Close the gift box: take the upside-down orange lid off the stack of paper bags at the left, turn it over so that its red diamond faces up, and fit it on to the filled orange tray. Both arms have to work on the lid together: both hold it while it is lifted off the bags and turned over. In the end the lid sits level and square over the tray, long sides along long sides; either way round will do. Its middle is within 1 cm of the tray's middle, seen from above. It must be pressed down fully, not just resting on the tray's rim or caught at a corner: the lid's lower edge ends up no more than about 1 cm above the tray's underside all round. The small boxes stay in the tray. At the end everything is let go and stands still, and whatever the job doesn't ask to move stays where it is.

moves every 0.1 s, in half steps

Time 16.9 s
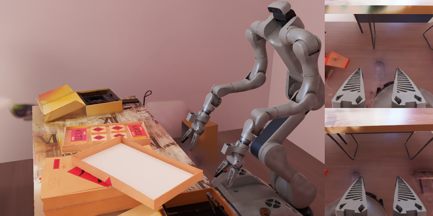C520 R537755777451585482468502595119e653652808 L577758675453587485467499594119e691652700 E500536

R498452499496500513460 L498452499496500513460 B500500497 E500497
R498402499491500527460 L498402499491500527460
R504380501489500532460 L504382501489500532465
R509382503490500530460 L509384503490500530491
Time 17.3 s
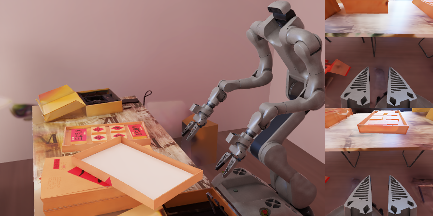C520 R535736777437574477468502595055e666649812 L575740674439577480467498594067e704649705 E500536

R510384501490500530465 L509384503490500530500
R508382501489500532489 L508382503489500532500
R508432503494500519500 L509430505494500519500
R508480503 L509480505
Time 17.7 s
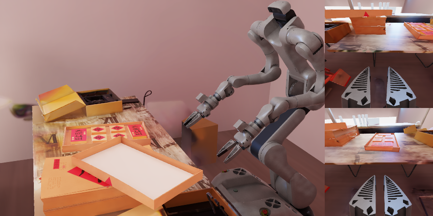C520 R536719777426562473468502595031e679644816 L576722675427564476467498594065e718643709 E500536

hold
hold
R496496486e496502499
R483492450492500499500e479510487
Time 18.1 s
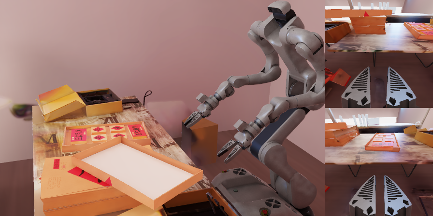C520 R536719776426562474468502595031e679644816 L576722675427564476467498594065e718643709 E500536

R466486400484502497500e456520468
R456478353478502495500e434526453
R450458308477498494500e413528439
R453438275477492492500e395524429
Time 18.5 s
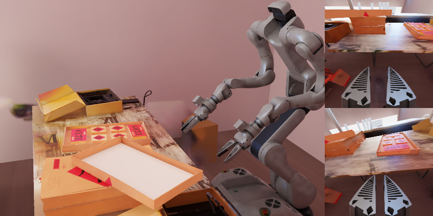C520 R529713743429560464468518593031e666649807 L576722675427564476467498594065e718643709 E500536

R465414252481484494500e382516423
R481394247489476496500e375506418
R501382258496472499500e373492420
R516376280504468506500e376480423
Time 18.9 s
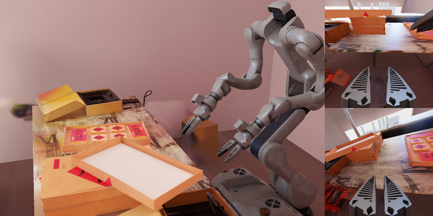C520 R530694694439560449453525585031e644649792 L576722675427564476467498594065e718643709 E500536

R527378313513468513500e385470428
R528388351518470516500e395462436
R525404388521472520500e409460444
R518422420521478520500e427462454
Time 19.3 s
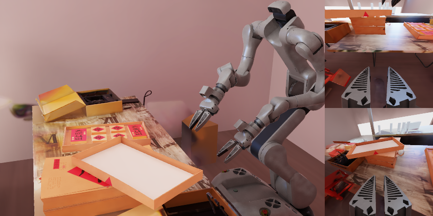C520 R538676666444561444435510576031e626643781 L576722675427564476467498594065e718643709 E500536

R513440448517484518500e446468467
R503462472511490512500e468480481
R499484489504496506500e486490491
R501496498
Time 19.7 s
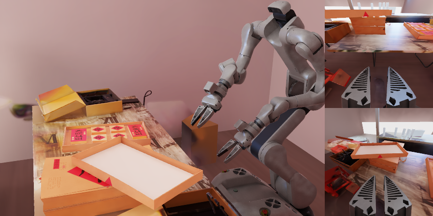C520 R539669661442560445431500572031e620640777 L576722675427564476467498594065e718643709 E500536

hold
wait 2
L495500509502502501500e499500497
L480496534509504505500e498502499
L462490570517508512500e496502501
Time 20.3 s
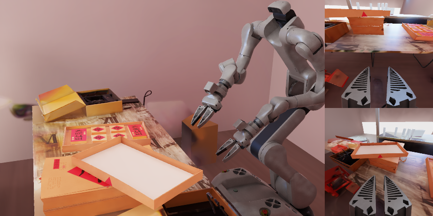C520 R539669661443560445431500572031e619640777 L574721680425563480469494595065e717643709 E500536

L443480601527510520500e493504502
L434468623535510527500e491506501
L429452639540510530500e489506503
L430434645546510534500e487506502
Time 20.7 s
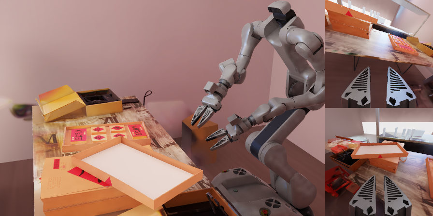C520 R539669661442560445431500572031e619640777 L561713706413550501481464591065e716644710 E500536

L432414640551508536500e484508503
L442402624555504537500e484508503
L449392603557498538500e484508505
L461392573558492536500e484508505
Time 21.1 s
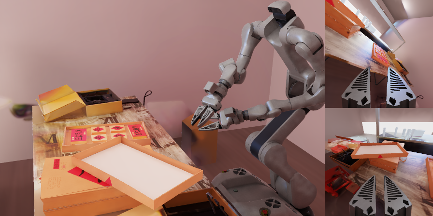C520 R539669661443560445431500572031e619640777 L550691731404521517497428569065e713645711 E500536

L472398541556488534500e484508505
L483412513555484531500e482508504
L492434487552478526500e482508504
L502460463548474520500e484508505
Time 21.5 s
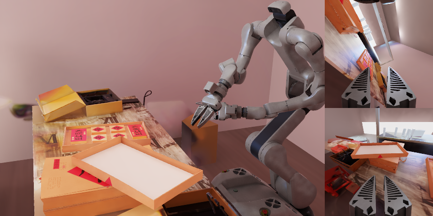C520 R539669661443560445431500572031e619640777 L547674733400495507507407537065e710647712 E500536

L509484448544472515500e484506505
L518508441537472510500e485506506
L525528439532472504500e486506504
L528542440527472501500e486504504
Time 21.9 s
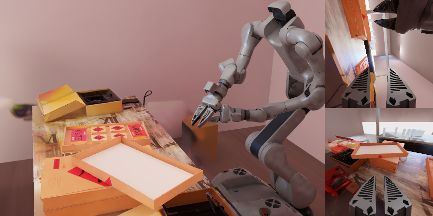C520 R539669661443560445431500572031e619640777 L550675723401490488509401515065e708648713 E500536

L530550447522474497500e488504504
L532552456518478496500e489504503
L528546465514482496500e491504503
L521536473508486496500e493502502
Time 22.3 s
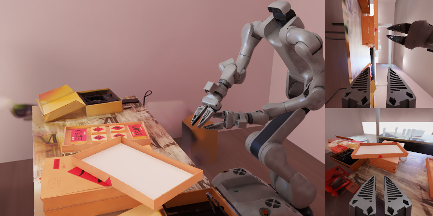C520 R539669661443560445431500572031e619640777 L557685714405495470505400502065e706648714 E500536

L512522483505492497500e496502501
L504508493e497500501
hold
hold
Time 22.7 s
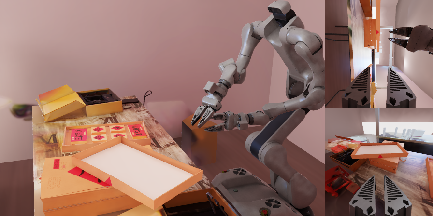C520 R539669661443560445431500572031e619640777 L558687712405496468504400500065e705648713 E500536

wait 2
B503504501
B506508501
B509512501
B511516501
B512518501
B513518501
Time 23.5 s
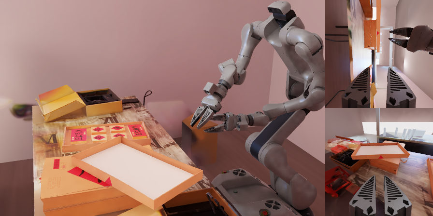C520 R538669657443560445431500572031e618640773 L557687709405496468504400500065e704648710 E500536

B513518501
B513518501
B513518501
B513518501
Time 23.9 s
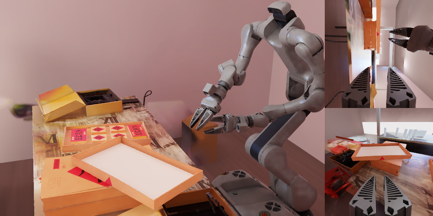C520 R537669653443560445431500572031e617640769 L556687704405496468504400500065e703648706 E500536

B513518501
B513518501
B513518501
B513518502
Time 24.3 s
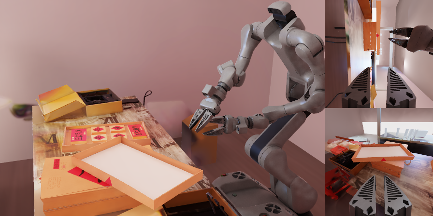C520 R536669647443560444431500572031e616640764 L554687699405496468504400500065e702648701 E500536

B513518502
B513519502
B513519502
B513519501
